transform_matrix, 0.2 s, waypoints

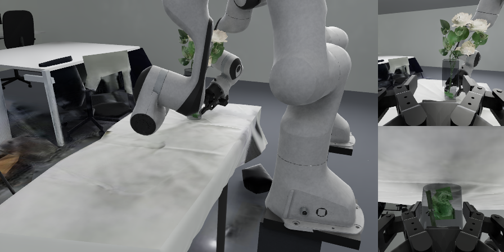R 512 -391 37, 37 79 -49, -91 42 0, 66. L 480 -26 238, 26 -96 7, -97 -26 0, 72. Camera -31 1012 526, 36 -87 -35, -92 -38 1
right matrix: -0.203 -0.908 0.368 0.512 -0.444 0.420 0.792 -0.391 -0.873 -0.003 -0.488 0.037; gripper: 0.066
left matrix: -0.019 -0.966 0.258 0.480 0.070 -0.259 -0.963 -0.026 0.997 -0.001 0.072 0.238; gripper: 0.072

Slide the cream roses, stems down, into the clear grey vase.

right matrix: -0.203 -0.908 0.367 0.512 -0.445 0.419 0.792 -0.391 -0.872 -0.003 -0.489 0.037; gripper: 0.031
left matrix: -0.019 -0.966 0.259 0.480 0.069 -0.259 -0.963 -0.026 0.997 -0.001 0.071 0.239
